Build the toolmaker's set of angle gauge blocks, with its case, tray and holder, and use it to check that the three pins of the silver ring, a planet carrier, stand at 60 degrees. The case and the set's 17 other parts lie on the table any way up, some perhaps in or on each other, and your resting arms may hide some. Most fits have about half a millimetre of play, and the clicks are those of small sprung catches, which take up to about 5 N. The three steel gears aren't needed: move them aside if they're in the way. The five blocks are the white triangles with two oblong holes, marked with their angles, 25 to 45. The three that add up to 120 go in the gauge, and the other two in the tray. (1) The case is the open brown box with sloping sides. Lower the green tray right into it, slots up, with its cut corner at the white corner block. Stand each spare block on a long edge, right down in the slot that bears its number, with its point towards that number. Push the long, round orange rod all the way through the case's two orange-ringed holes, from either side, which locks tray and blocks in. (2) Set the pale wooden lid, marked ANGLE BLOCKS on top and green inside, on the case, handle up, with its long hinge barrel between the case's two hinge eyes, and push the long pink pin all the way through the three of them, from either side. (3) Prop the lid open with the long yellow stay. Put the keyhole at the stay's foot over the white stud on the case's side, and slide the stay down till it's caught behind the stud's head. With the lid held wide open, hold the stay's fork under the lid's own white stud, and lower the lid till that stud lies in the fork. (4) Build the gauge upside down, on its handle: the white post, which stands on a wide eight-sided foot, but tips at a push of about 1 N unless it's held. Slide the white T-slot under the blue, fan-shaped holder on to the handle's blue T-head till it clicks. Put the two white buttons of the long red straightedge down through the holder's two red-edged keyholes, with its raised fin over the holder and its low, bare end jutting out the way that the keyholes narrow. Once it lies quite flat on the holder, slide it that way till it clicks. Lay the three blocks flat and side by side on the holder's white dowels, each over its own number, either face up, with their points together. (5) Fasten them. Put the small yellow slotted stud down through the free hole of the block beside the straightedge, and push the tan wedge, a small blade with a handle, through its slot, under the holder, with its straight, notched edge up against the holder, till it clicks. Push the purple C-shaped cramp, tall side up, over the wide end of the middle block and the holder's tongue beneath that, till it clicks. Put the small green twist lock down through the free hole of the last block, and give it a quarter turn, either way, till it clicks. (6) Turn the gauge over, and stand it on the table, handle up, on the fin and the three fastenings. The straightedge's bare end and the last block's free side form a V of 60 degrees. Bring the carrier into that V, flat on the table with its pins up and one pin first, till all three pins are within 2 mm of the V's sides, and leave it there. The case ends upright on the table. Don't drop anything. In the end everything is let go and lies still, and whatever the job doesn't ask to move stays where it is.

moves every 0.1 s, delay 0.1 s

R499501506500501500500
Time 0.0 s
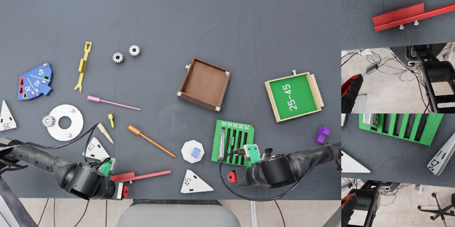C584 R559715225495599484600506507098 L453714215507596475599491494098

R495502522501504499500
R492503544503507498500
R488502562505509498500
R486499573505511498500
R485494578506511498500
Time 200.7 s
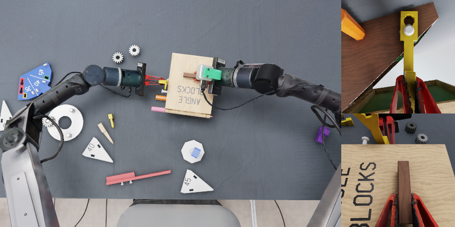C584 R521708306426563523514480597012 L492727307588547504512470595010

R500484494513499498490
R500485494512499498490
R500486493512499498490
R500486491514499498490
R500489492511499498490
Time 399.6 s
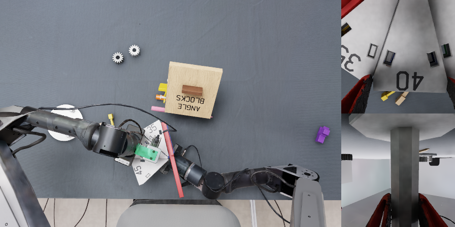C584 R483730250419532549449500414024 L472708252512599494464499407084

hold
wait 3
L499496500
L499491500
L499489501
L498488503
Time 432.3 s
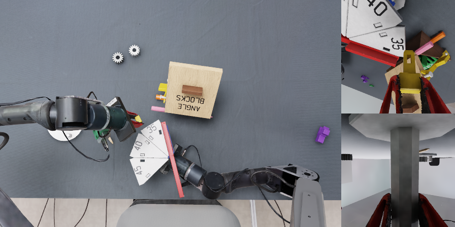C584 R483730250419532549449500414024 L477689269545589505459516590021

L502496497504504500490
hold
hold
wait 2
L504503498501502500490
L513511495504505500490
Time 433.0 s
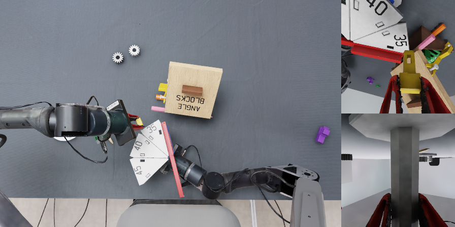C584 R483730250419532549449500414024 L477687268545589508462511592021

L525518489506508500490
L535522481506510499490
L536520479506510497490
L527514482503508498490
L513508489500504499490
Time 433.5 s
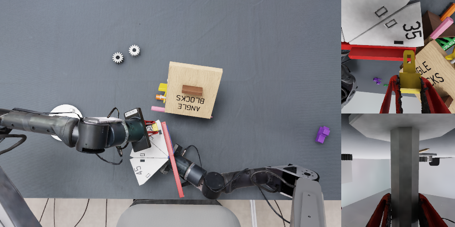C584 R483730250419532549449500414024 L490695263550586513474501597021

L504503496
L501501499
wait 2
L500503500
L499504502
L499503503501499501490
L499504502
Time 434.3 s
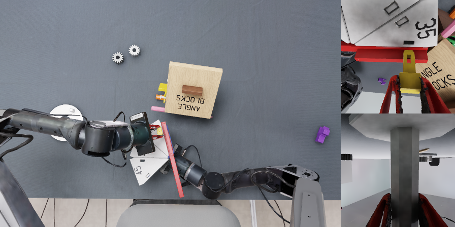C584 R483730250419532549449500414024 L491696263550586513475500597021

L499504501
L499504500
L499504500
L499504500
L499504501
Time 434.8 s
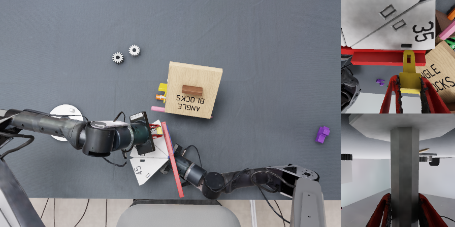C584 R483730250419532549449500414024 L491697263549586513475500597021

L500503501
L500503500
L500503501
L499504500
L499504501
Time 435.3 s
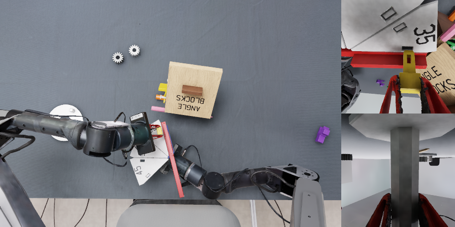C584 R483730250419532549449500414024 L491698263550586513475500597021

L500503501
L499503501
L499503501
L499504501
L500504501
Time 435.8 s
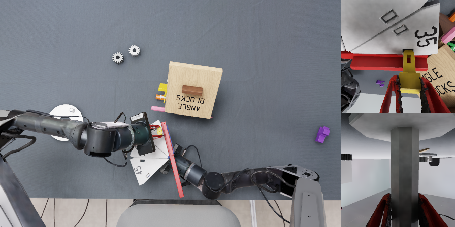C584 R483730250419532549449500414024 L491699263550586513475500597021

L500504501
L499503501
L499502501
L499501502
L500501501
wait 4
L500502501
L500503500
L500504499
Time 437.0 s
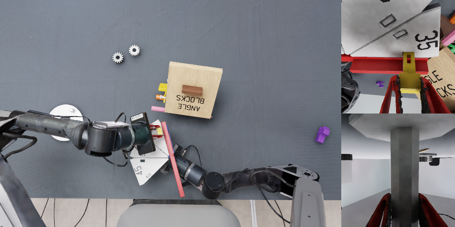C584 R483730250419532549449500414024 L491700263549586513475500597021

L501504499
L501504499
L500505499
L500504499
L501504499
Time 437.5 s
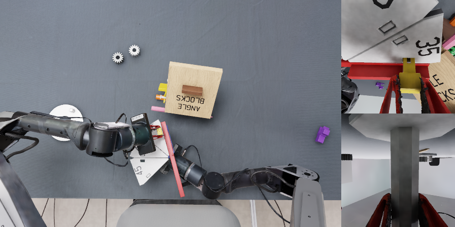C584 R483730250419532549449500414024 L491702263549586513474500597021

L501504499
L501504499
L501503499
L501503499
L501503499
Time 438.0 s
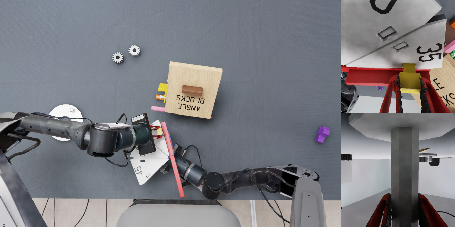C584 R483730250419532549449500414024 L491704263549586513474500597021

L501503499
L501503499
L501503499
L501503499
hold
